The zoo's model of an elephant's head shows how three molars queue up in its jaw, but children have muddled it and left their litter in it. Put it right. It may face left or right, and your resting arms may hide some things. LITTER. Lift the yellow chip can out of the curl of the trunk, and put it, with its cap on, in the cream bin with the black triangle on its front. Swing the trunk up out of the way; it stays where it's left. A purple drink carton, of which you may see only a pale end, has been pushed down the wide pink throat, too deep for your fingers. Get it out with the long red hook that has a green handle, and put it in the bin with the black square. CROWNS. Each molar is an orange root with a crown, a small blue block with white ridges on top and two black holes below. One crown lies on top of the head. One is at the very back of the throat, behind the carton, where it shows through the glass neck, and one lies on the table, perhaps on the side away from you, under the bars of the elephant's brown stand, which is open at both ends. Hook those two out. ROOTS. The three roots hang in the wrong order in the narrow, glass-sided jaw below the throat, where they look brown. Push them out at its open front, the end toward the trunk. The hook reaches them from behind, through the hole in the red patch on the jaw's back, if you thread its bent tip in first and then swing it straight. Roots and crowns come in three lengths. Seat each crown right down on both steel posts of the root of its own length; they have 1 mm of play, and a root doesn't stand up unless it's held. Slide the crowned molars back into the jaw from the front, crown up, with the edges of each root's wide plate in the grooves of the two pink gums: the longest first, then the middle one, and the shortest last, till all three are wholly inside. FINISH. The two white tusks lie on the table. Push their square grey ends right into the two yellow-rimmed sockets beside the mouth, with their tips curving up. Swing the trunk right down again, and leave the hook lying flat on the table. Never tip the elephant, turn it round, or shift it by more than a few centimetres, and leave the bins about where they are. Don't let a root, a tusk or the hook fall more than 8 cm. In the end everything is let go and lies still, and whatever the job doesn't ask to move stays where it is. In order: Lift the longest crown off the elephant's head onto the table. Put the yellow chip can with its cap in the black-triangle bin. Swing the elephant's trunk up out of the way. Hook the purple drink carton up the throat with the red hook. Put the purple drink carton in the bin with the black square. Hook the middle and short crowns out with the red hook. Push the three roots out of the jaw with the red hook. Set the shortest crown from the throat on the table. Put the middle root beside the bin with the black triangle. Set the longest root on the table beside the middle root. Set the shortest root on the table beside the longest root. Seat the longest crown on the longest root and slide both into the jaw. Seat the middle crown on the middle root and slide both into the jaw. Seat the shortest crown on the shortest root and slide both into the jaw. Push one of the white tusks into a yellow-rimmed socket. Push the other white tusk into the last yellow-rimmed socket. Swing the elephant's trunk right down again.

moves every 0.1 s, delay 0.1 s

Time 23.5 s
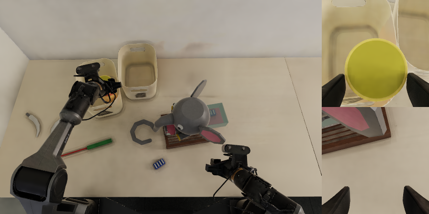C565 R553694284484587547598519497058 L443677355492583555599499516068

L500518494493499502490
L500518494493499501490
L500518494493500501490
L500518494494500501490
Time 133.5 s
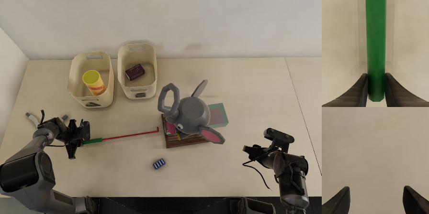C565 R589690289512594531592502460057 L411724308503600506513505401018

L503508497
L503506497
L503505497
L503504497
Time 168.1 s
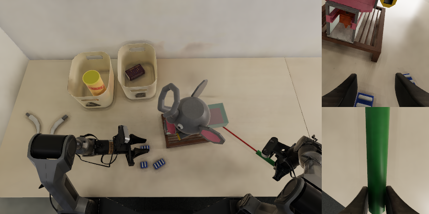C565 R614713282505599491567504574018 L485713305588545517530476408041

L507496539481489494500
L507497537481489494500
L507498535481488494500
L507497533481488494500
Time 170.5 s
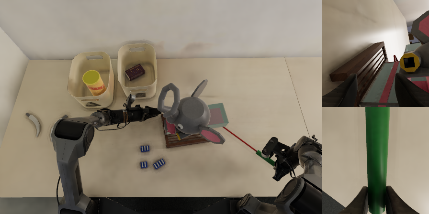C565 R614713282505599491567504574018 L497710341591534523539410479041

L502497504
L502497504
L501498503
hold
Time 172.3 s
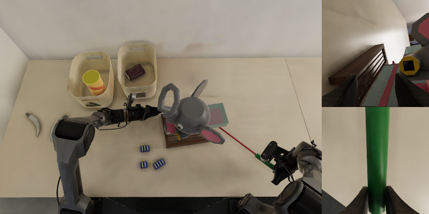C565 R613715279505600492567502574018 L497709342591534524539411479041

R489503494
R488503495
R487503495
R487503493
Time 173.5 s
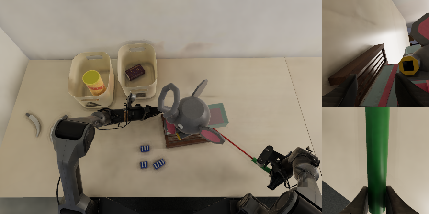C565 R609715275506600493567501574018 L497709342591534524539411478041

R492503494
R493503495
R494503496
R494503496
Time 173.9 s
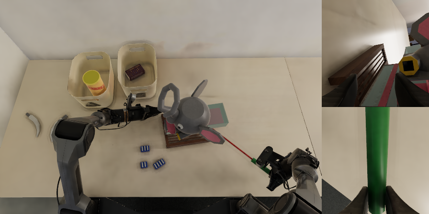C565 R608715275506600493567501574018 L497709342591534524539411478041

R494503496
R495503497
R497502498
R498501499
hold
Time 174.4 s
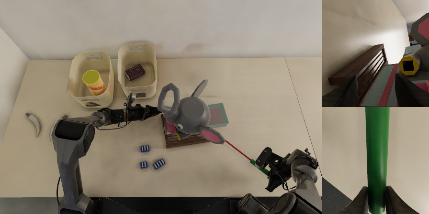C565 R607716274504600493567503574018 L497709342591534524539411478041

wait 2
R501500504500498500490 L498499488505503502500
R502500508500497500490 L495498477511506504500
R508500516500494500490 L494499471515507506500
R514499524500491500490 L494500470517508506500
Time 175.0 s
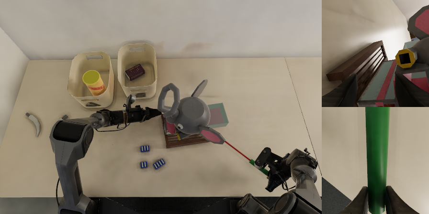C565 R607716274504600492566503575018 L497708339591535524541414471041

R520499533500488500490 L495500474517508505500
R523499538500485500490 L496499478516507504500
R519499531500488500490 L498499484512505502500
R518500532501488500490 L498499487512505502500
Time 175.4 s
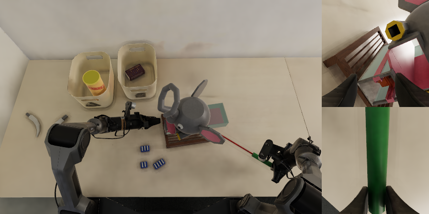C565 R613716284505600493555504583018 L496708331590537522543423452041

R518500535501487500490 L498499488513505502500
R515500530500489499490 L498499489511504502500
R514500532500489499490 L499499490511504502500
R514500535499487500490 L500499490512505502500
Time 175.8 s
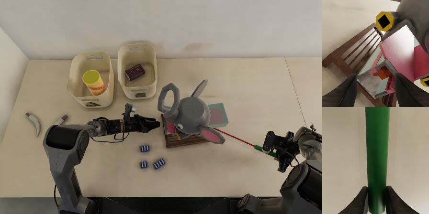C565 R618716294506600495544502590018 L495708328590537523543432440041

R512500530499489500490 L500499491510504501500
R510499531499488500490 L501500491511505502500
R509500534499487501490 L501500492513505502500
R508500529498489501490 L501500492511505502500
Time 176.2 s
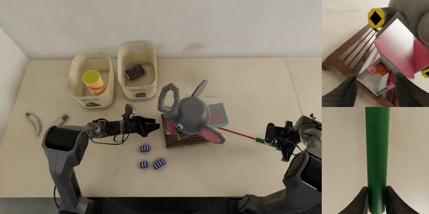C565 R622716305508600496532501595018 L495707326590537524542442430041

R506500532499489501490 L501501493511505502500
R505500535498488501490 L502501493512506502500
R504500529499489501490 L502501493510505502500
R502500531499488500490 L502502494511506502500
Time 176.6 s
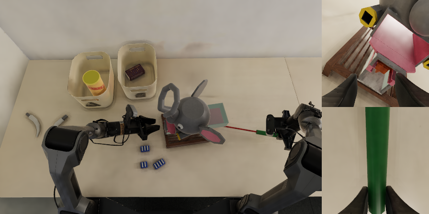C565 R624716317508600497518501598018 L495707325590537524540454420041

R499500533498488500490 L502502494511506502500
R499500530498489500490 L501502494510505502500
R495500522499492501490 L502503494511506503500
R491500514499495501490 L502505494513508503500
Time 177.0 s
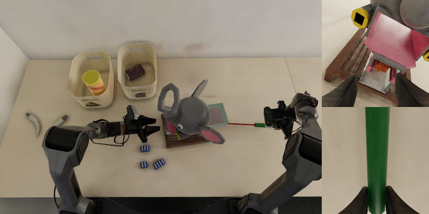C565 R624716328508600499504501600018 L496708325590536524536468412041

R489500510498496501490 L501506495515509504500
R486500509498497500490 L501507495516510505500
R490500506 L501507495510507503500
R491500505499499500490 L500508495508507503500
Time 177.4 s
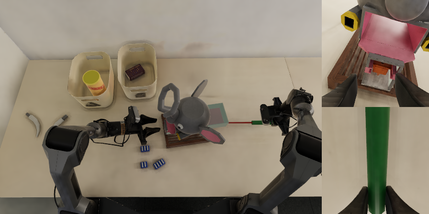C565 R621717331508600499500501600018 L496708324590536523530484406041

R492500505499499500490 L500509495508507503500
R492500505 L500509495508507504500
R495499504 L499508496505505503500
R495499504499499500490 L498509496504505503500
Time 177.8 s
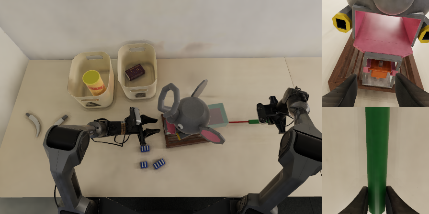C565 R618717332508600499498501600018 L496709324591537521524494403041

R494499504 L498510496505506503500
R493500504 L497511496506506504500
R493500504498499500490 L497511496506506504500
R496500502 L497509497503504503500
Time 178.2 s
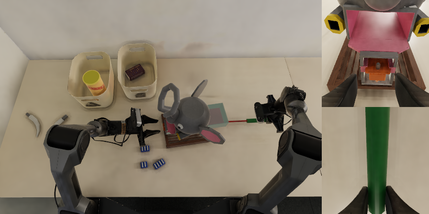C565 R616716333508600499497501600018 L497709323591538518519502402041

R498499501 L498508497501502502500
L498508498
L497508498
L497507498
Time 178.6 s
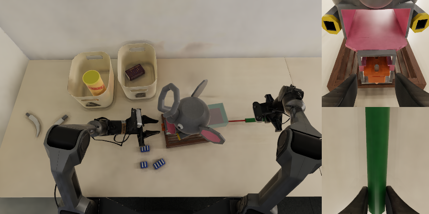C565 R615716334508600499495502600018 L497710322591539517516505401041

L498507498
L498506498
L498504498
L499503499
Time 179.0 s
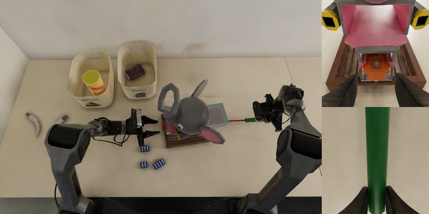C565 R615716334508600498496503600018 L496711322590539517516505401041

L500502499
hold
hold
hold
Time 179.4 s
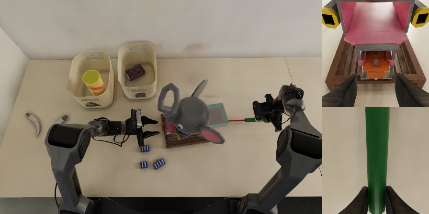C565 R615716334508600497496503600018 L496712322590540517516504401041

L505501500
L510501501
L514502502
L517501504500500499500
L513499505
L507498504
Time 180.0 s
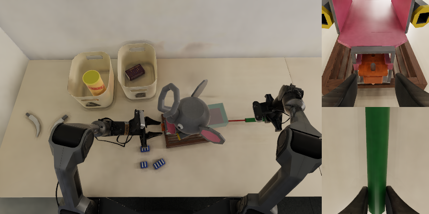C565 R615716334508600497496503600018 L499713322590540515515504401041

L504497504
L503497503
L503498503500499499484
L503498503500499499484
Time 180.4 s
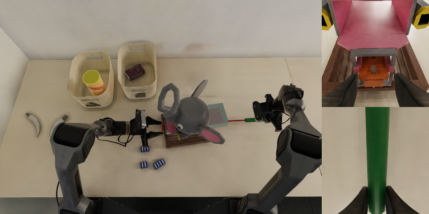C565 R615716334508600497496503600018 L500713322590540516515504401038

L502498503500500499493
L502498501500500500494
L502498501500500500494
L501498501500500500504
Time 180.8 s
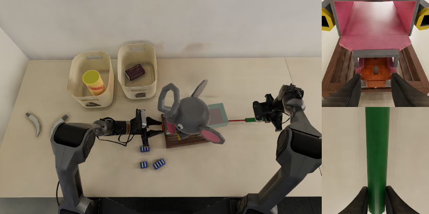C565 R615716334508600498496503600018 L500713323590540516516504401033

L501498500
hold
L492499499
L485499498
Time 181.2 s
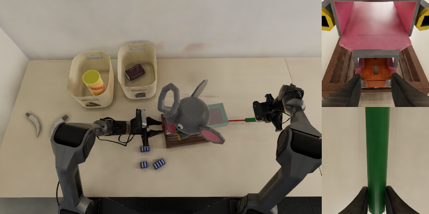C565 R615716334508600498496503600018 L500713323590540516516504401033

L480499497
L483499496
L483499496
L484499496
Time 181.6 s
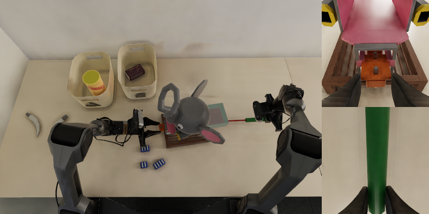C565 R615716334508600498496503600018 L497713322590540515515503401033

L484499497
L485499497
L485498497
L485498496
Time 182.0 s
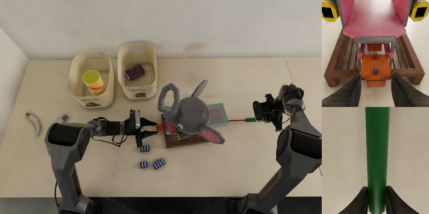C565 R615716334508600498496503600018 L494713322590540515515503401033

L487497496
L491497495
L495497494
L496497494
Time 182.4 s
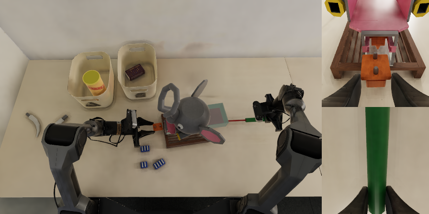C565 R615716334508600498496503600018 L491714323590541517517503401033

L497497494
L497497494
L497497494
L497497495
L498498497
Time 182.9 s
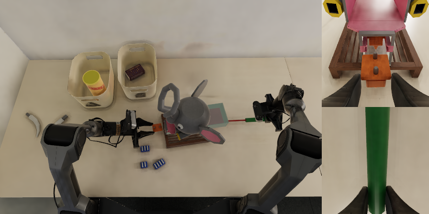C565 R615716334508600498496503600018 L490713321590540516516503401033

hold
hold
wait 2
L496502497504499504500
L492504494508497508500
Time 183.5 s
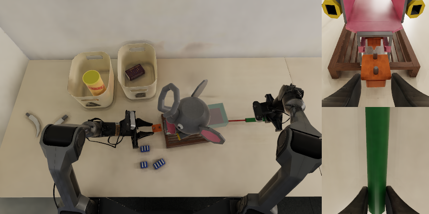C565 R615716334508600498496503600018 L490712320590540516515505401033

L492507493513495514500
L495509496515494517500
L495509497515494519500
L494509496514494520500
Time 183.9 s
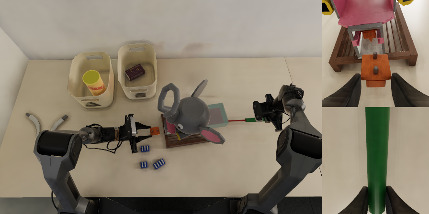C565 R615716334508600497496503600018 L488714318584549525517520404033

L490508496514494521500
L487508496513494521500
L483507497512494522500
L480506497511495522500
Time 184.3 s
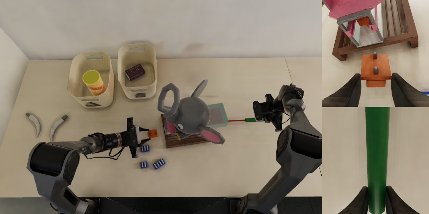C565 R615716334508600497496503600018 L485715315570560538515540409033

L477504496510495523500
L475503495509495523500
L473502495507495524500
L471501495506495524500
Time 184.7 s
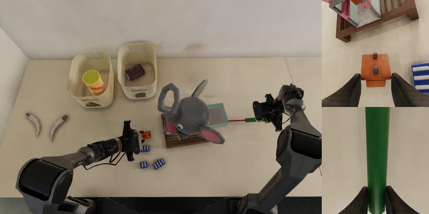C565 R615716334508600497496503600018 L478716314552570549506554416033

L470499495503496525500
L469497494501498525500
R497500501 L472495496497499525500
R495500501 L475490500496501525500
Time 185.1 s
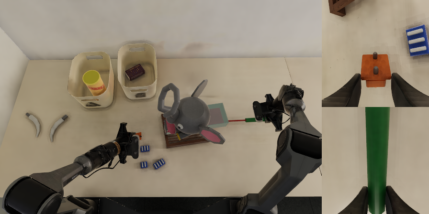C565 R615716334508600497496503600018 L469715312531578554492558419033

R493500501 L480487507494504524500
R493500502501499501490 L483486510492507522500
R493499503 L484488516490508521500
R493499503 L482491521489509521500
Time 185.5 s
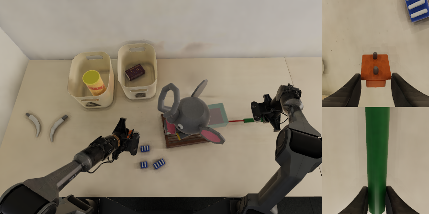C565 R613717334508600497495504600018 L462710315512586550473551418033

R492498504 L477498526488509522500
R492498504 L473502528488509522500
R495497505 L480504518491505515500
R495496505502500499490 L478506517492505514500
